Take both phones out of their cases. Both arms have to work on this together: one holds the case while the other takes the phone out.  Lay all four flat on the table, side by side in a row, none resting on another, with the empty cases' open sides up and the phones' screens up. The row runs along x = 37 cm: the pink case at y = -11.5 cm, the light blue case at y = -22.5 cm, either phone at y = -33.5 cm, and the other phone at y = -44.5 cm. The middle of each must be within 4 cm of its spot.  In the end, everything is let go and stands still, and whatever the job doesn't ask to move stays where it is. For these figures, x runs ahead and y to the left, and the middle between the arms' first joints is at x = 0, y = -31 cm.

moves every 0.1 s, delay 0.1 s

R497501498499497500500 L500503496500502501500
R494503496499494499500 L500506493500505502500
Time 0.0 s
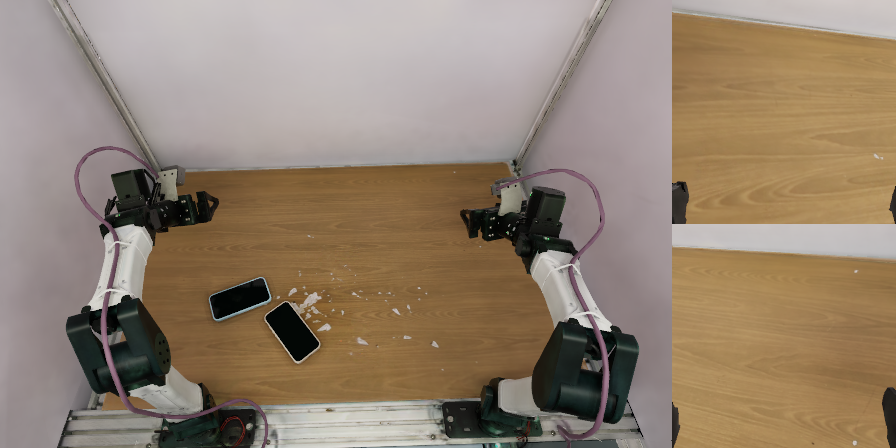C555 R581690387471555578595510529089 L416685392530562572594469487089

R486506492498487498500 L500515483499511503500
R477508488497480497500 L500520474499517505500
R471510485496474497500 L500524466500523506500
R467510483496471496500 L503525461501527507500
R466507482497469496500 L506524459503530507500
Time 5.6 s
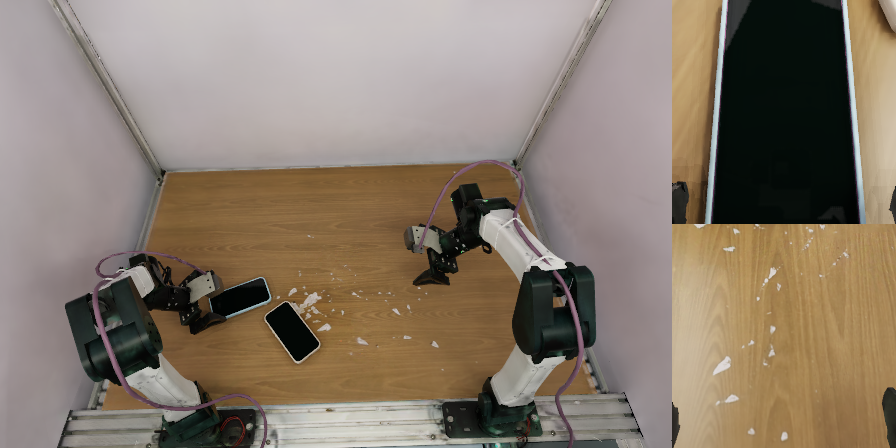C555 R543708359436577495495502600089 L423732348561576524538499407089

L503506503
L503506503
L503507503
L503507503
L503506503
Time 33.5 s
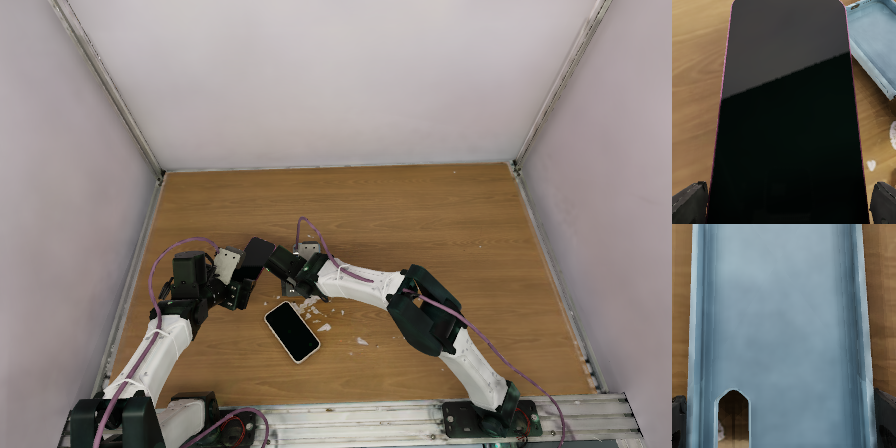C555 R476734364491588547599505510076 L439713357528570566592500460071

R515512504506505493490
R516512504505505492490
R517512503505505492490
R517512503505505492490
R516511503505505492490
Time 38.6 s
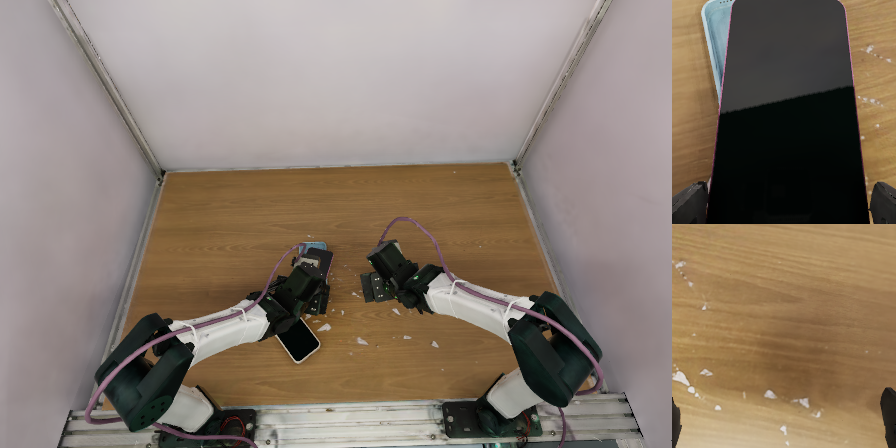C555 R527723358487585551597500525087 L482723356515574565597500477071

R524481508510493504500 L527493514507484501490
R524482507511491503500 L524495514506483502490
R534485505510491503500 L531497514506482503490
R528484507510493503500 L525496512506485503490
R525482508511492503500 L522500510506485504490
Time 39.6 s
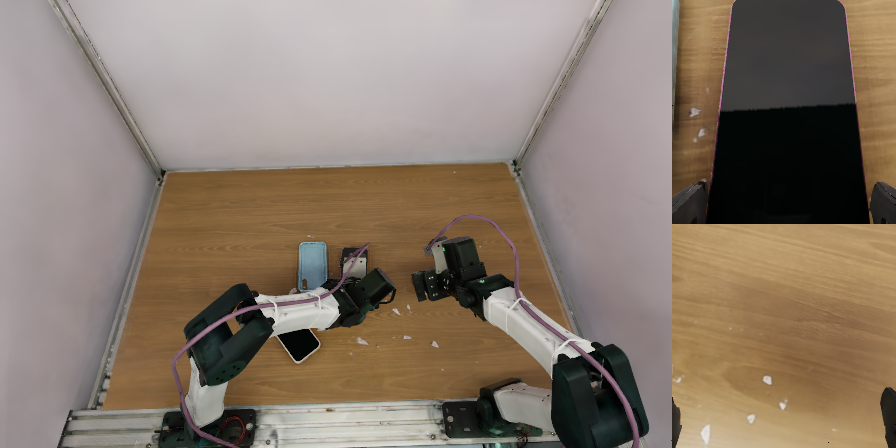C555 R553719358480582554594502533087 L508728359505574567600498495071

R507490504507494501500 L496507511508492505490
R508490505507496501500 L497507511508493505490
R505489505507497500500 L498501511508494504490
R502490504507497500500 L498499510508495503490
R500491504507498500500 L497502509507495503490
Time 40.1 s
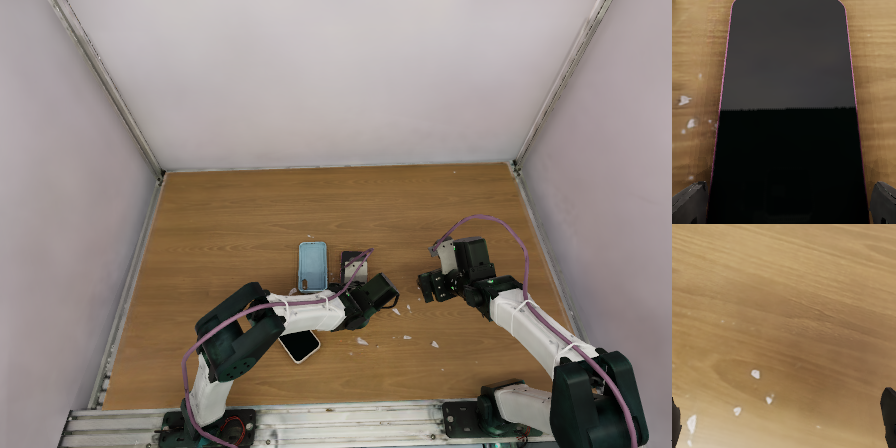C555 R556719358477581553593502538087 L508732359502574567600500498071

R500490505507499501500 L497504509507495504490
R501491505507499501500 L496506508507495504490
R501491505507499501500 L494506507506495505490
R501491506507500501500 L493507506505496505490
R500492507506500500500 L492506505505496506490
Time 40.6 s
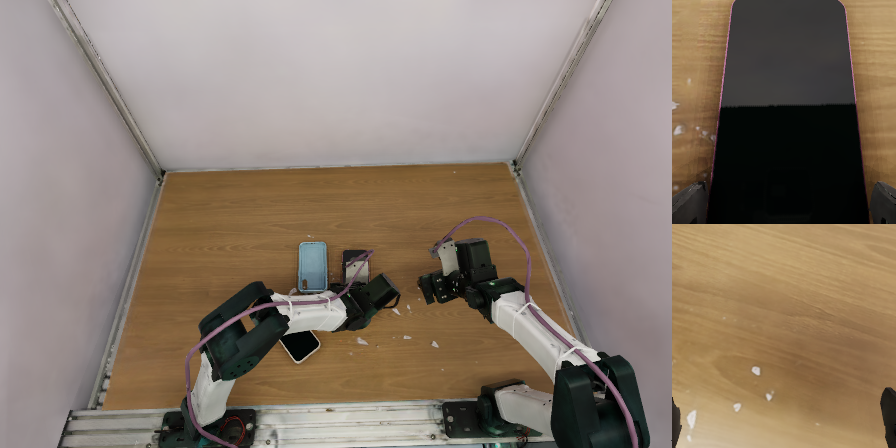C555 R556719357476580554592501539087 L510733360502573569600498499071

R499494506504500500500 L491506504505496506490
R500497504 L491506504504496506490
L490505504504496507490
L490505503504496507490
L490505503504496507490
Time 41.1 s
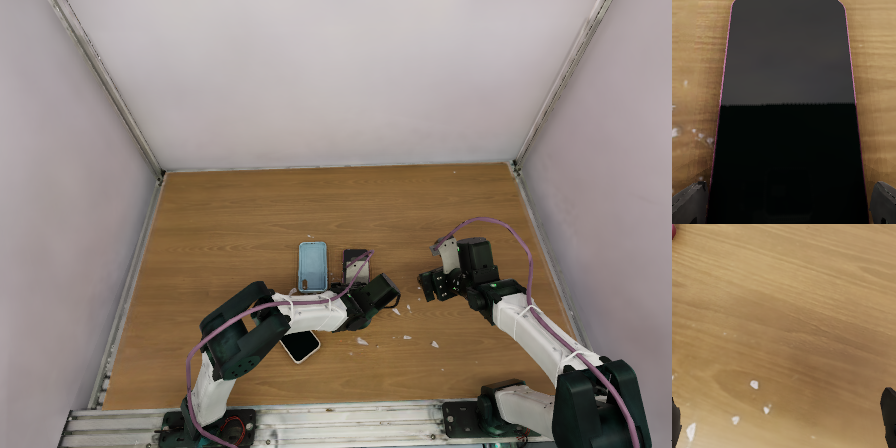C555 R556717359475578558592500540087 L510733360502572569600497499071

L491505503504497506490
L492503502502497505490
L493502502501498504490
L494501500500499503490
L495501500
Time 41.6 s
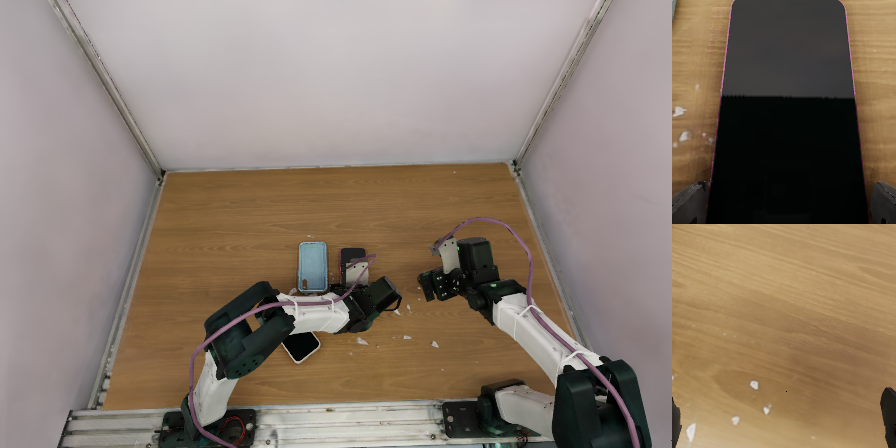C555 R556717359475578558592500540087 L509734361498569572600500502071

L496502500
L497501500
L498502499
L499502499
L500502499
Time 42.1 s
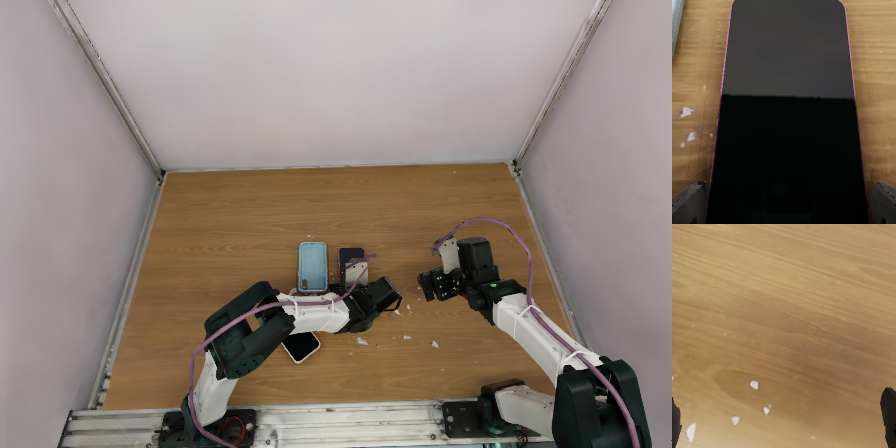C555 R556717359475578558592500540087 L508734361497569572600502503071

hold
hold
hold
hold
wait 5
L499502499499500500518
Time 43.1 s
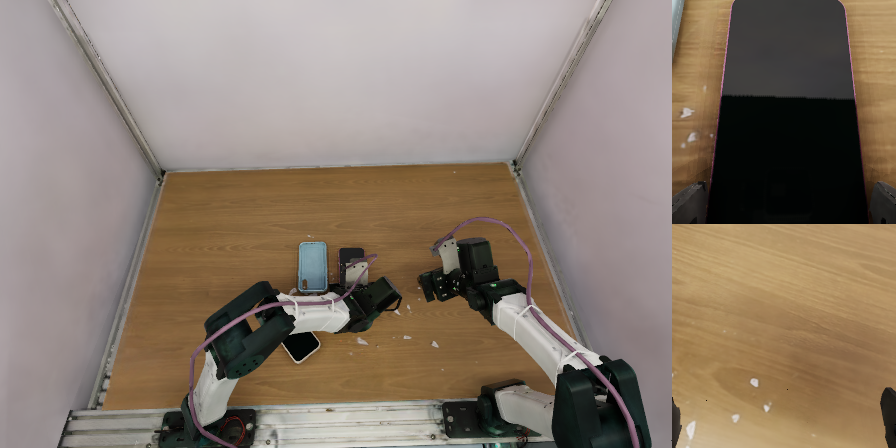C555 R556717359475578557592500540087 L508734361497569572600502502071

L499502499499500500518
L500501499499500500517
L502497500
L503497500
L503497500
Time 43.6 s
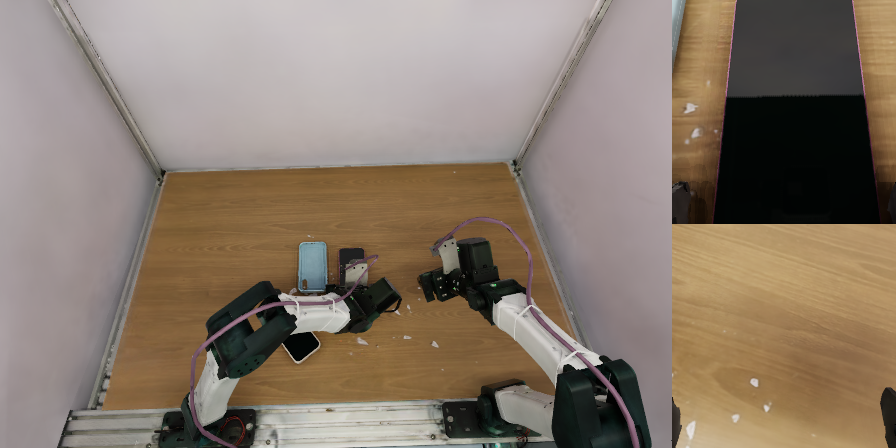C555 R556717359475578557592500540087 L507735361495570572600505502087

L503497500
R496498501500497500500 L503494500
R492498501500494500500 L504491501501500496500
R483495501501487500500 L505483501502500495500
R475492501501481501500 L506475502503500493500
R467490501501475501500 L507465501504500491500
R462489500501471501500 L508455500505500490500
R460490498500468501500 L504450492504498490500
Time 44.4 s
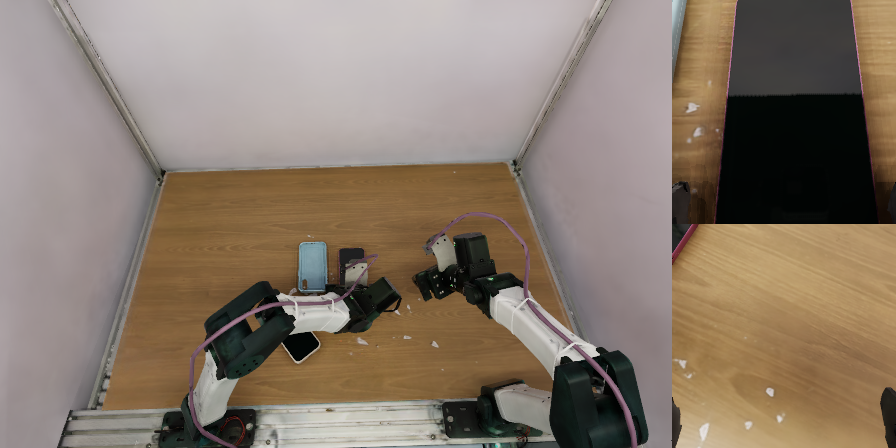C555 R551716360468578553585500552087 L507734360496570571600504502087

R460491496500468501500 L499451484502495492500
R461491495500468501500 L490463473497490494500
R462492494500468501500 L482474466494485495500
R470494493500475501500 L482480474495485496500
R471494493499476501500 L476485473494483495500
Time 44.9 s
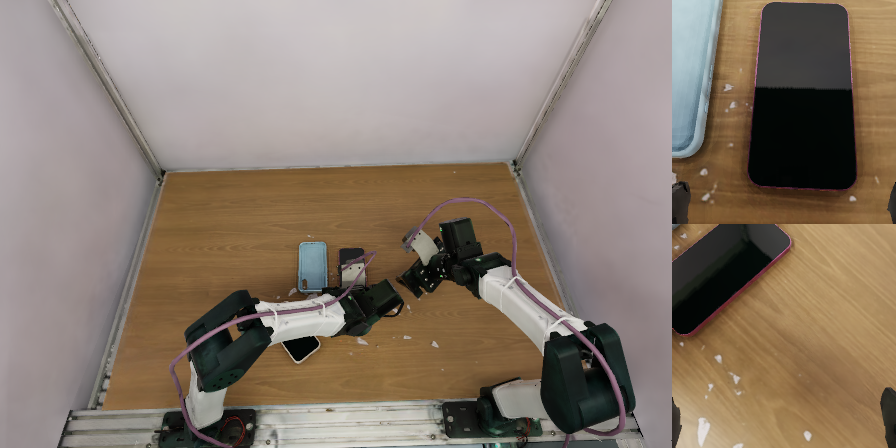C555 R539712361452578540563499578087 L505725352494573568600502507087

R471494491499476502500 L474486471493481495500
R473493493499478502500 L477485473494482494500
R472493492499477502500 L476487469492481493500
R471494491499475502500 L475489467491480493500
R474494491499478502500 L477490470492482493500
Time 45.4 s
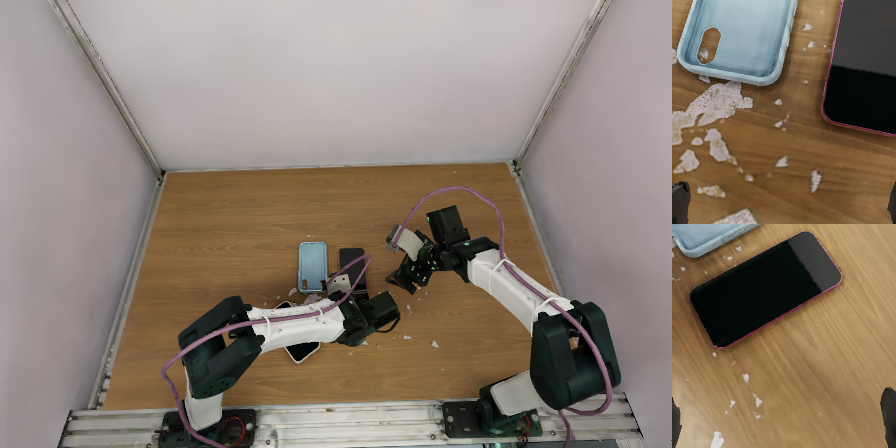C555 R531710361444578528543499590087 L496725342481579558597504525087

R473494490498477502500 L475491467491481493500
R474494489498477502500 L473494465491481493500
R474494489498478502500 L472497466491482494500
R476495489498479502500 L472499467491483495500
R480496487497481502500 L476499471492485495500
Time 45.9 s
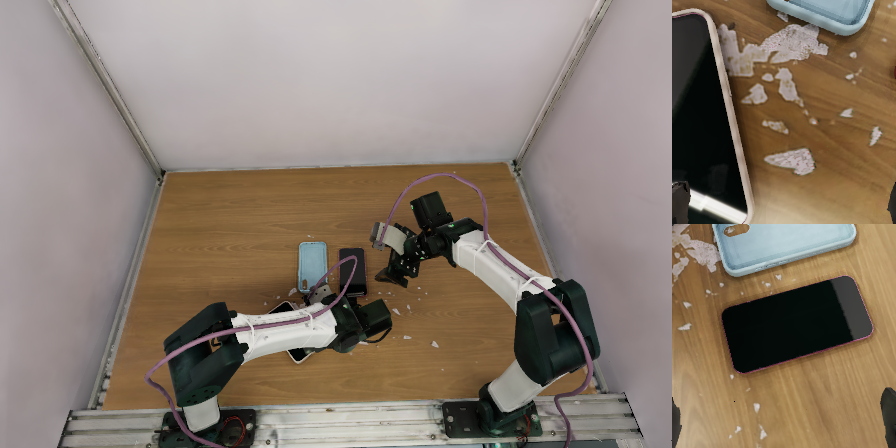C555 R523708361439578514521498598087 L489723331477586545590502543087

R483496488497484502500 L480499475494486495500
R485496488497486502500 L483498478495488496500
R487497488497488502500 L486497482496490496500
R489497488497490502500 L488497485497492497500
R490497489497491502500 L488497487497493498500
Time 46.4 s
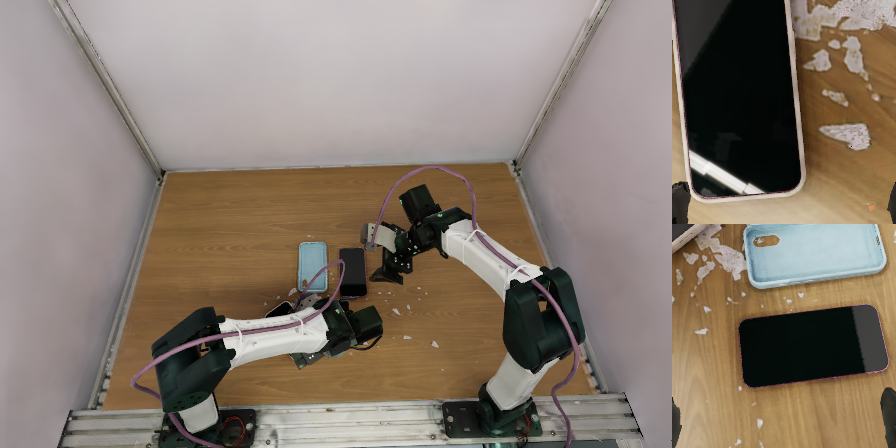C555 R518707361438579505506498600087 L484724324475590535584502555087

R490497489496492503500 L489497488498494498500
R490497490496492503500 L489498488498494498500
R490498490496492503500 L488498487498494498500
R491498490497493502500 L490497490498495498500
R493498490497494502500 L492496492499496498500
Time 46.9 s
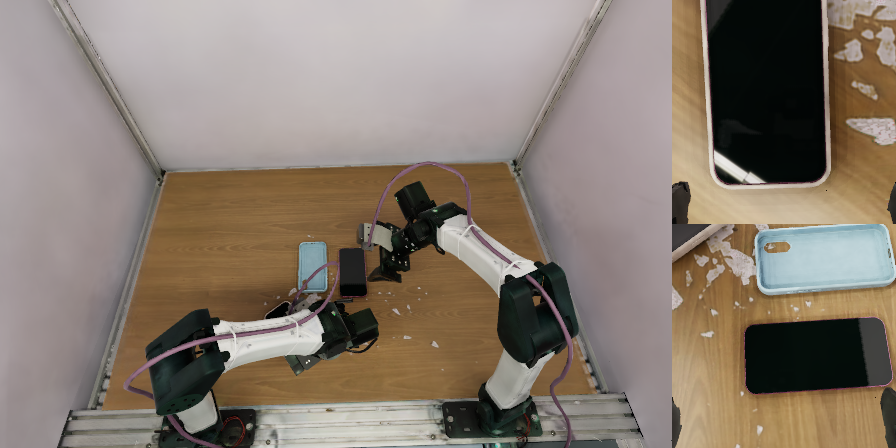C555 R517707361438579501500499600087 L482725321474592530581503559087

R494497490497495503500 L494496495500497498500
R495498491497496503500 L494497495
R495498491497497503500 L494497496
R495498492497497503500 L494497496
R496499493497498502500 L496497497
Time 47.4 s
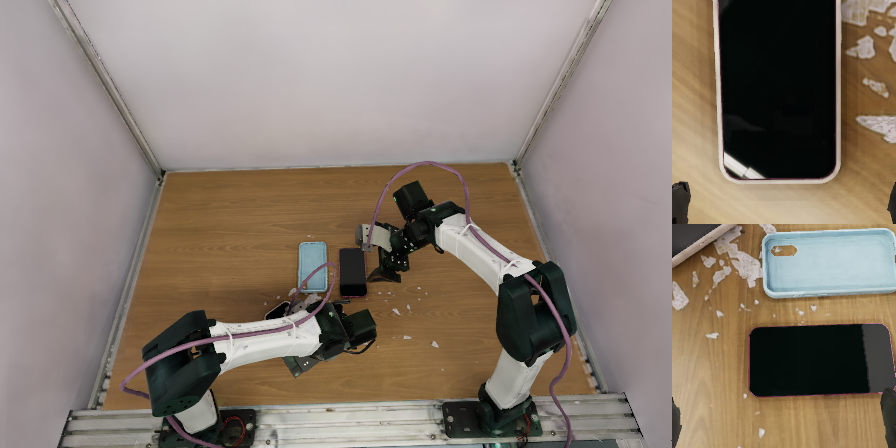C555 R516707360438578499497499600087 L481724320475592529580502561087

R497499494498498502500 L498498498
R498499496
hold
hold
hold
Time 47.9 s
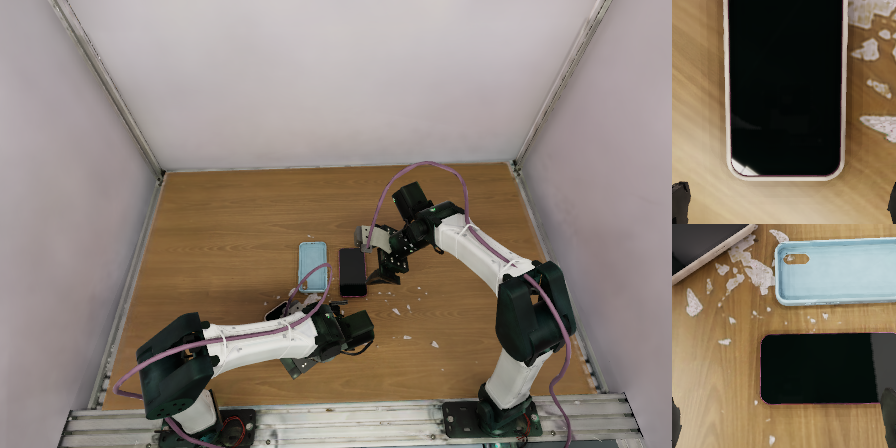C555 R515706358436577496495501600087 L480723319476592530579501562087

hold
L497506503499500502500
L495511505
L492518507
L493522509
L497520511
L501518512
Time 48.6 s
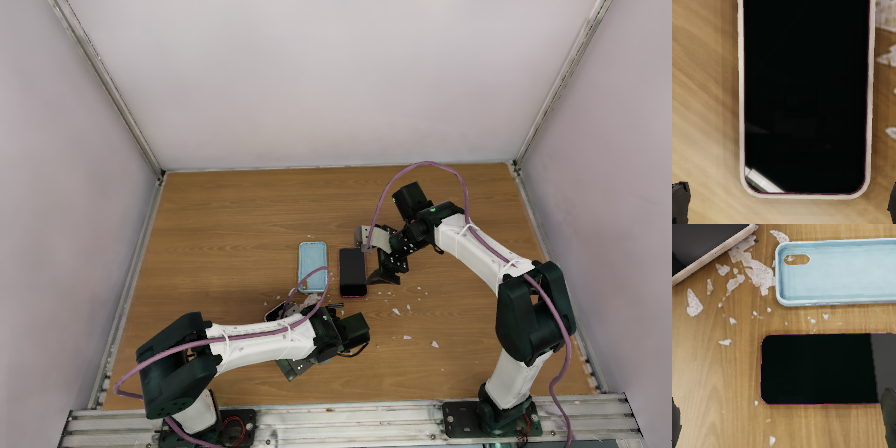C555 R515706358436577496495501600087 L477727319473592528578504562087

L503517511
L502514509
L502512508
L502510507
L502510507
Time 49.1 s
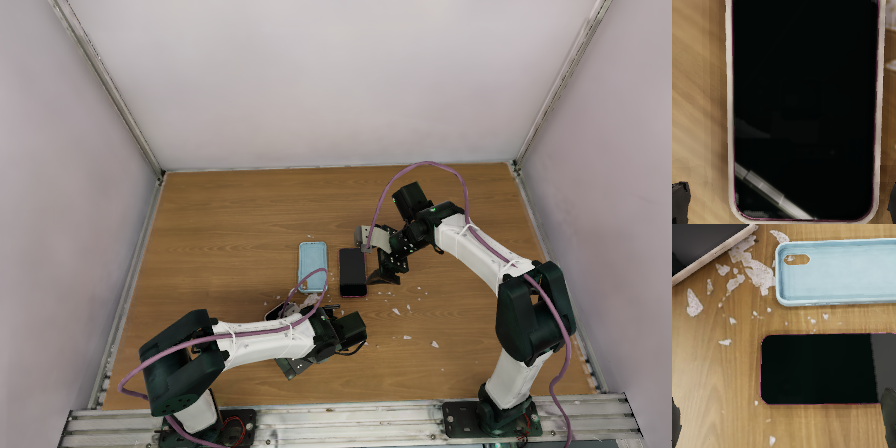C555 R515706358436577496495501600087 L477731321474592529578503562087

L501511507
L501511507
L501511507
L501510506501501500500
L501510506
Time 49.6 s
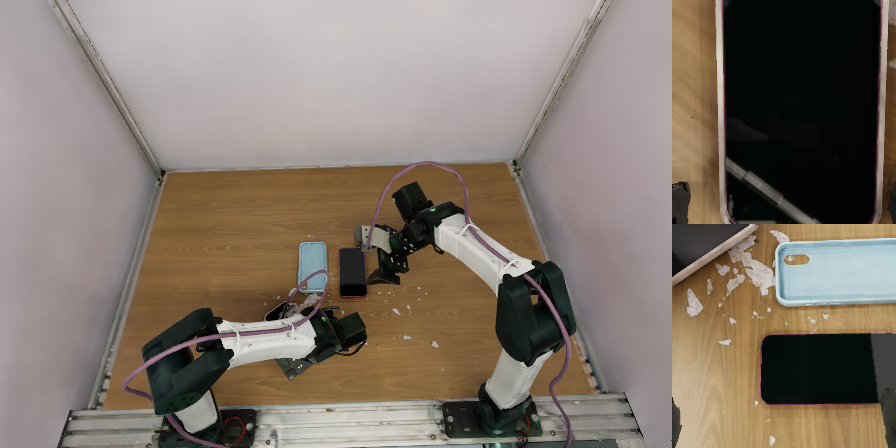C555 R515706358436577496495501600087 L477733321475592529579503562087

L500510506
L499510506
L499509506
L501506506
L501505506
